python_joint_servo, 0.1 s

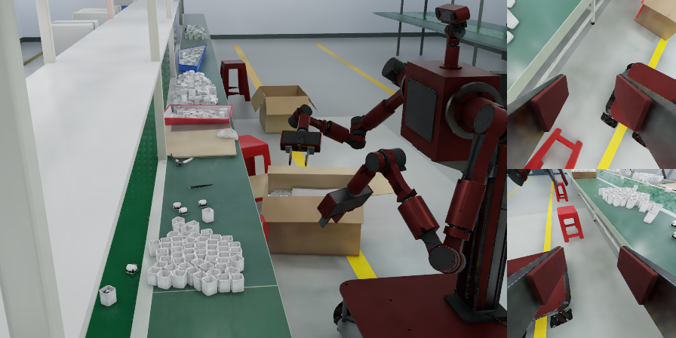R joints 120 -52 -97 -92 94 84 -54, 472 -291 135, 27 83 -49, 95 -31 0, 56. L joints -111 -72 137 -132 -32 95 -6, 474 206 115, 28 -49 -83, -87 -50 0, 50. Torso joints 516. Base. Camera 911 1761 868, -12 -93 -34, -99 13 0
right.servo_j([2.096, -0.908, -1.686, -1.603, 1.633, 1.466, -0.941])
right.gripper.move(0.056)
left.servo_j([-1.943, -1.255, 2.384, -2.311, -0.562, 1.651, -0.101])
left.gripper.move(0.050)
torso.move(0.516)
base.move(0.000, 0.000, 0.000)

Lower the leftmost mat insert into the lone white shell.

base.move(0.009, -0.001, 0.000)
